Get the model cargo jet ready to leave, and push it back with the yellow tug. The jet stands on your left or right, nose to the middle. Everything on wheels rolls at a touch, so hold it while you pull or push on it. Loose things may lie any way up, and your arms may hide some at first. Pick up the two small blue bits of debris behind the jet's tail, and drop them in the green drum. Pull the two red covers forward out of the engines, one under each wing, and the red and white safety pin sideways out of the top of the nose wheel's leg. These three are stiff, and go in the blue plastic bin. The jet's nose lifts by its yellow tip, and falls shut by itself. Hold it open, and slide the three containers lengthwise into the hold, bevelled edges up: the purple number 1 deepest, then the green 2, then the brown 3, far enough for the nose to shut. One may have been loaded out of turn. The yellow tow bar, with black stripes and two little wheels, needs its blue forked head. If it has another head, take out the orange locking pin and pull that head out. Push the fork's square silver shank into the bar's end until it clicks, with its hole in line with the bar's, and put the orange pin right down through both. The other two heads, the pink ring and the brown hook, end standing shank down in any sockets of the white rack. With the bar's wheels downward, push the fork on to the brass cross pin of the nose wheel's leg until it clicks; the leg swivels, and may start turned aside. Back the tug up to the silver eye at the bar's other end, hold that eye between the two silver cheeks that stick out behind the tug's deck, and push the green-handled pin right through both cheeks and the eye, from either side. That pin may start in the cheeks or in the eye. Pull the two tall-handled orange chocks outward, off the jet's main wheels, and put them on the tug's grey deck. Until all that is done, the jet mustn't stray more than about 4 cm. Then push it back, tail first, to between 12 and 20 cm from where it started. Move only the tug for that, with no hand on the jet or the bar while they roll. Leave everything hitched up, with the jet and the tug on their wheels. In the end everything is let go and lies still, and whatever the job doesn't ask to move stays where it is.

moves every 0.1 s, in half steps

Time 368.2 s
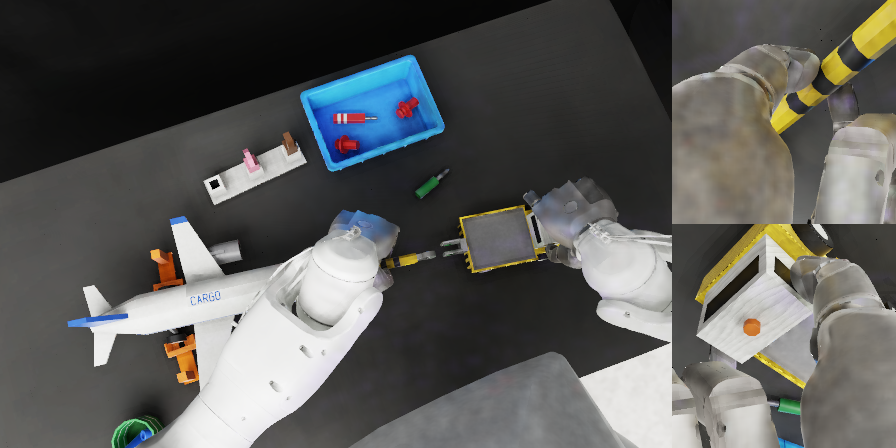C579 R578731299521598506525500403050e649644248 L518735285518595474498527596012e453677208

R489516495
R490512498497498501490
R494508498
R493502497
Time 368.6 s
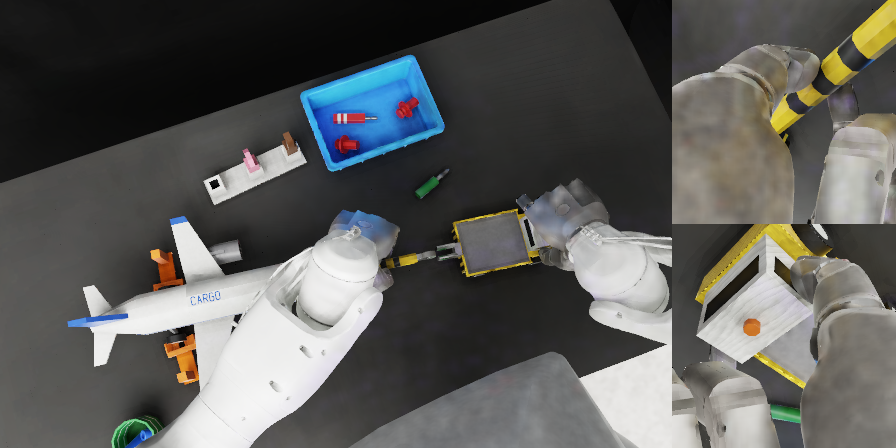C579 R576733298521598505526499403050e648647248 L518735285518595474498527596012e453677208

R490500498
R490500498
R490500498e498520490
R492500499e498520488
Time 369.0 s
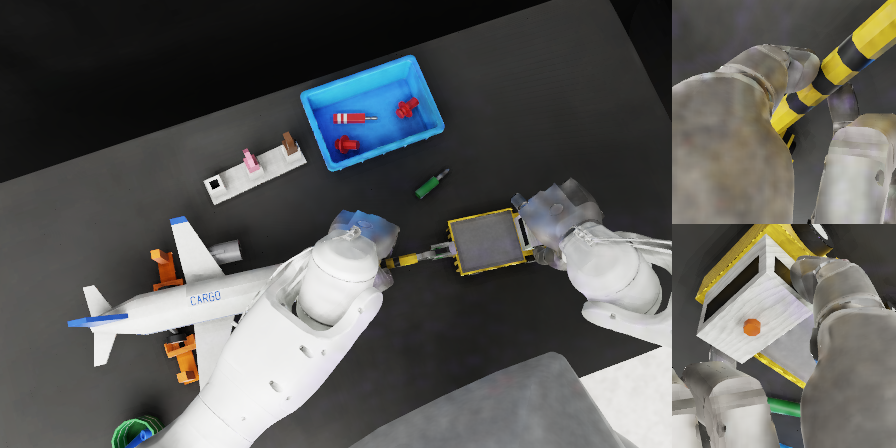C579 R574733298521598505526500403050e647650248 L518735285518595474498527596012e453677208

R492506492
R494502498
R496500498
R494500498
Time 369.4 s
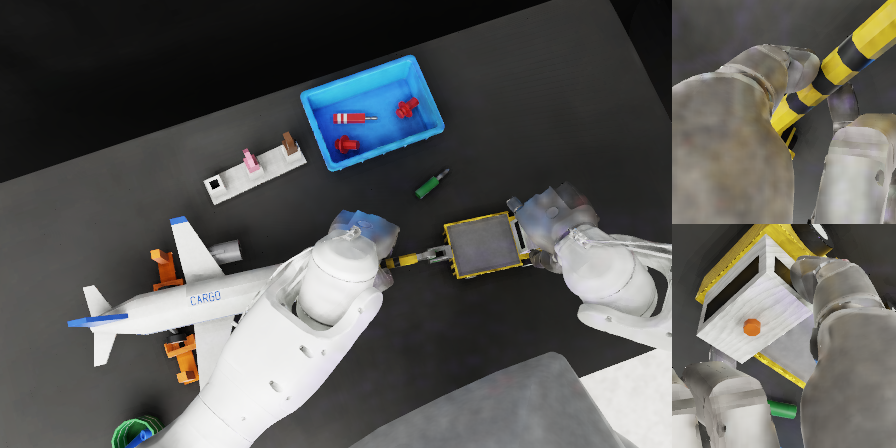C579 R573733298520598505526499404050e646652247 L518735285518595474498527596012e453677208

R492500499
R492500499e497520486
R494500498e498520484
R494504493
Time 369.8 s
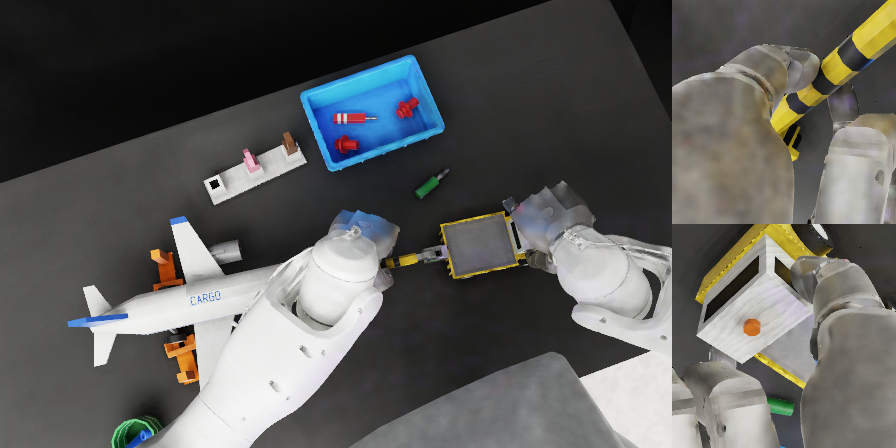C579 R571733297521598505526499404050e646655245 L518735285518595474498527596012e453677208

R493502497
R493500497
R494500498
Re497514486
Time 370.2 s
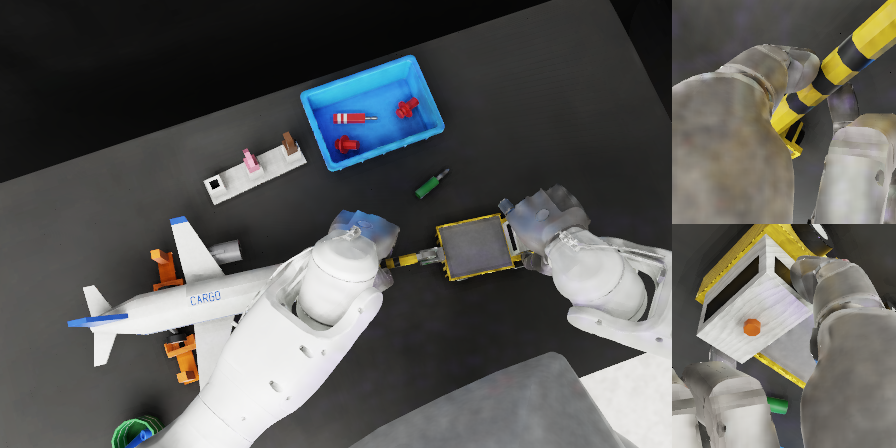C579 R570733297520598505526500404050e645656245 L518735285518595474498527596012e453677208

Re499512487
R500504496
hold
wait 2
L501502503499500508500
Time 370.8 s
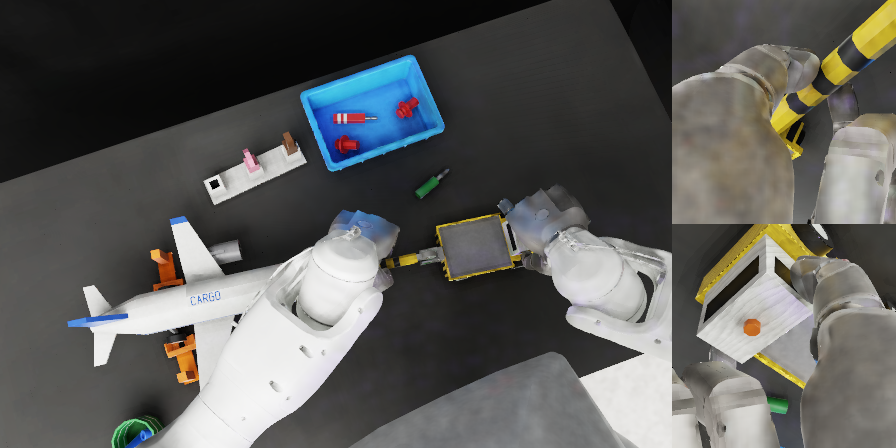C579 R570733297520598505526499404050e645658243 L518735285517595474497527596012e453677208

L501506503495498517500
L503506503495498517500
L506506502496498515500
Re499514482 L504510502496500509500
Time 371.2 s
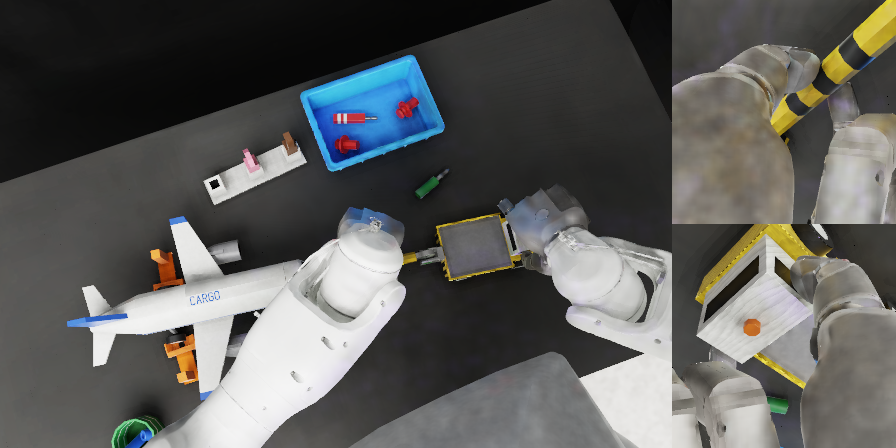C579 R570733297521598505526499404050e645658243 L518737285506595470492530595012e457678211

Re498518480 L502514501
R500502496 L500508500
L502508501
L502512501
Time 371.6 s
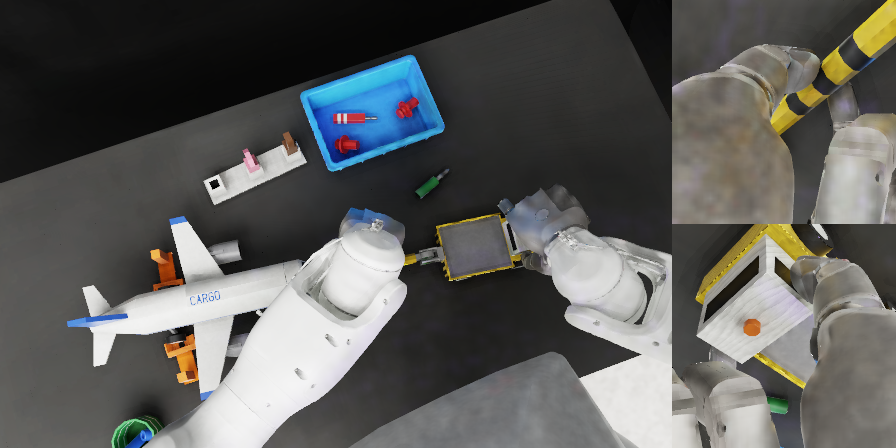C579 R570733297521598505526499404050e645660241 L518739285505595470492531595011e458678212

L502510501
R500500500500500500523e499510487 L502504501
R500500500500500500523e499510487
R499502497500500500517
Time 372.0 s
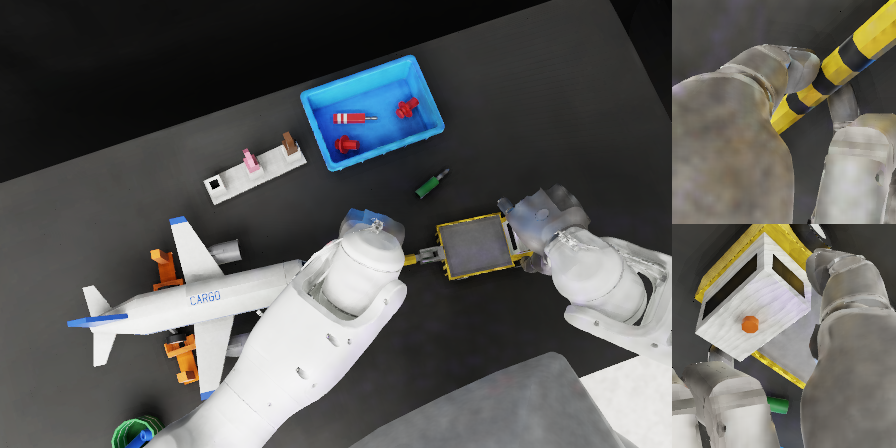C579 R570733297521598505526499404066e645661239 L518740285505595470492531595011e458678212

hold
hold
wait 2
R500496500
R500492500
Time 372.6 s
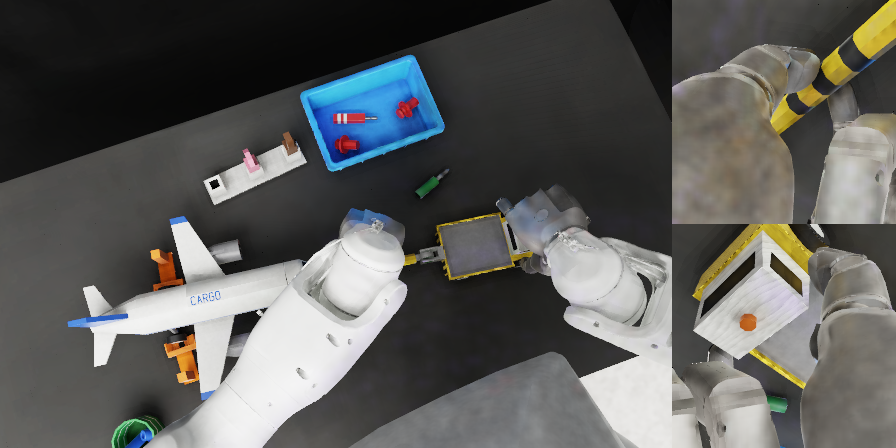C579 R570733297521598505526499404067e645662239 L518740285505595470492530595011e458678212

R500490500
R500490500
R500492500e499508487
R500494500e498510484
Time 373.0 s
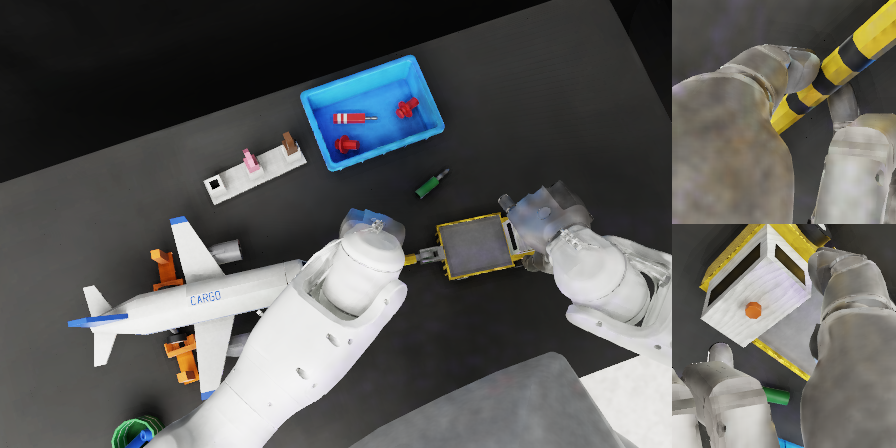C579 R570730297521598505526500404067e645662238 L518740285505595470492530595011e458678212

R499496497
R498494499
R498494499
R499492502
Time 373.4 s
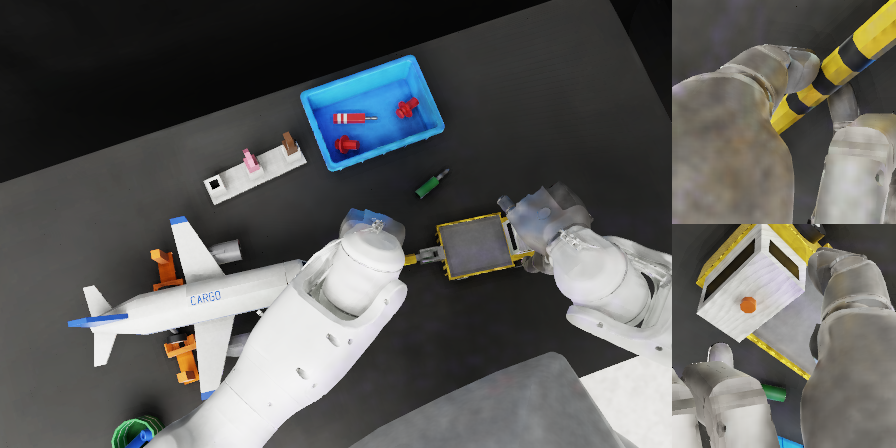C579 R569729297521598505526499404067e645662238 L518740285505595470492530595011e458678212

R499492502
R500494500e499508487
R500494500e499510487
R499494497
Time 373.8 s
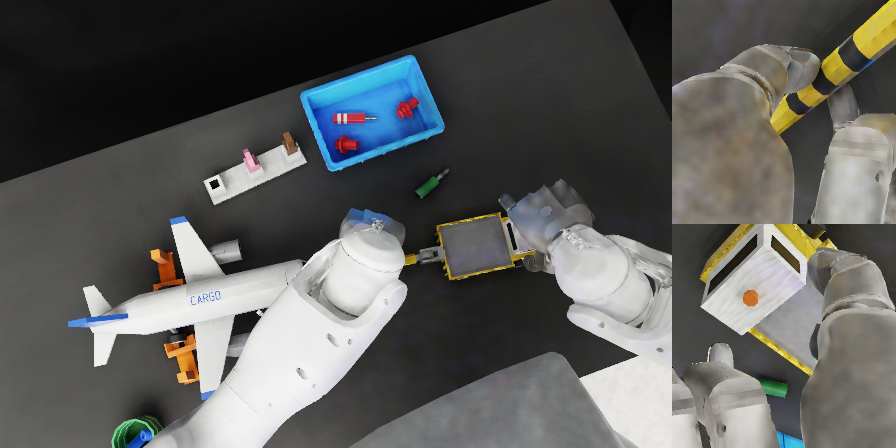C579 R569728297521598505526500404067e644663237 L518740285505595470492530595011e458678212

R500494500
hold
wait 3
R492496503499498502500e498500504
R475486513497496507500e493502517
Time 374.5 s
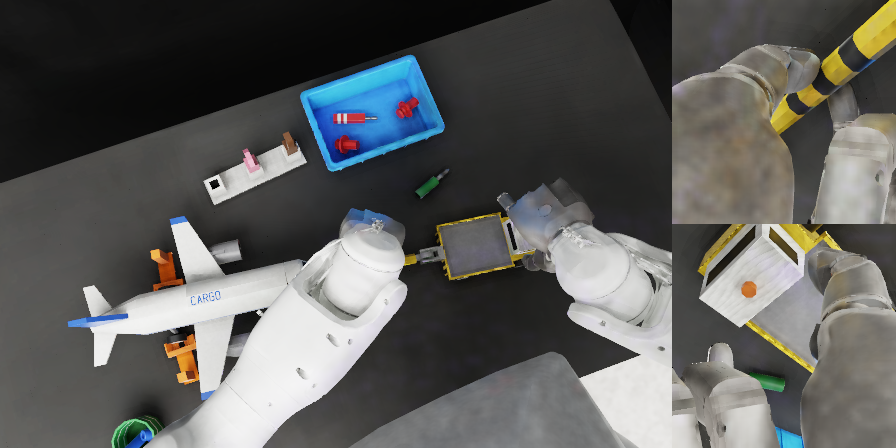C579 R568727297519598504527499404067e644663238 L518740285505595470492530595011e458678212

R454472526497494512500e484504532
R437460534496490514500e477504544
R430448537496488515500e473502552
R431440538497486516500e473496552
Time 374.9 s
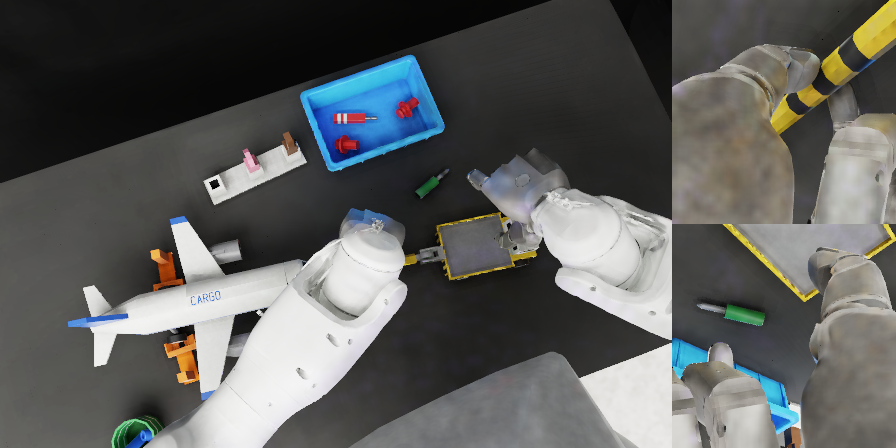C579 R555718304508600502535499406067e639664247 L518740285505595470492530595011e458678212

R438442532498486514500e476492546
R450452524500490511500e480492537
R470470515499494506500e488494523
R489488506e496498509
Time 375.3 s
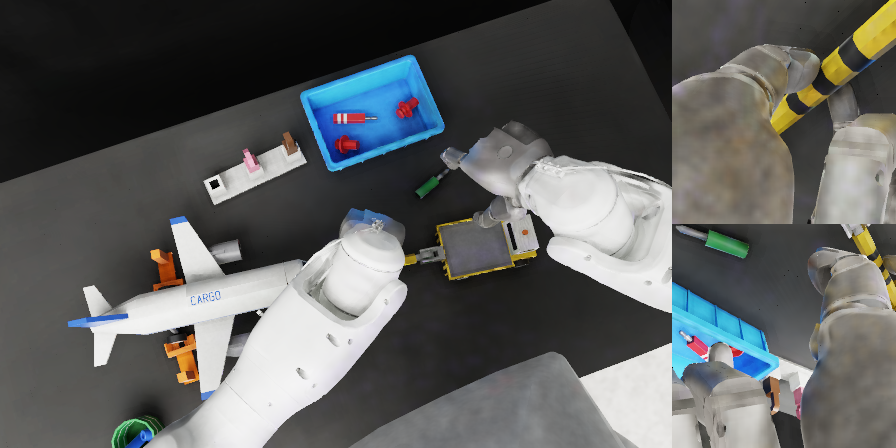C579 R546709308502600501541500409067e636662254 L518740285505595470492530595011e458678212

hold
hold
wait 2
R495506502e497500503
R481526505497494503500e488502512
